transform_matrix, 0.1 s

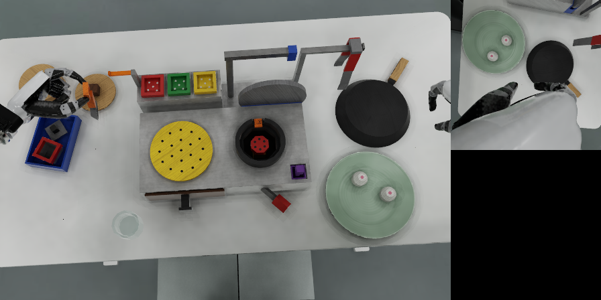R 393 -345 215, 6 18 -98, 98 15 9, 22, tips -1 126 192, 0 169 211, -15 120 159, -37 126 154, -58 132 150. L 507 267 159, 11 -98 -19, 99 12 -3, 25, tips 6 106 200, 7 166 213, 18 115 159, 40 119 155, 62 123 151. Camera 150 -4 866, 30 1 -95, -5 -100 -3
right matrix: -0.167 0.984 0.058 0.393 0.971 0.154 0.185 -0.345 0.173 0.087 -0.981 0.215; gripper: 0.022; thumb: -0.001 0.126 0.192; index: 0.000 0.169 0.211; middle: -0.015 0.120 0.159; ring: -0.037 0.126 0.154; little: -0.058 0.132 0.150
left matrix: -0.056 0.993 0.108 0.507 0.186 0.117 -0.976 0.267 -0.981 -0.035 -0.191 0.159; gripper: 0.025; thumb: 0.006 0.106 0.200; index: 0.007 0.166 0.213; middle: 0.018 0.115 0.159; ring: 0.040 0.119 0.155; little: 0.062 0.123 0.151

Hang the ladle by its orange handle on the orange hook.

right matrix: -0.167 0.984 0.057 0.393 0.971 0.154 0.185 -0.346 0.174 0.087 -0.981 0.215; gripper: 0.026; thumb: -0.001 0.127 0.192
left matrix: -0.117 0.973 0.199 0.537 -0.002 0.200 -0.980 0.258 -0.993 -0.115 -0.021 0.144; gripper: 0.000
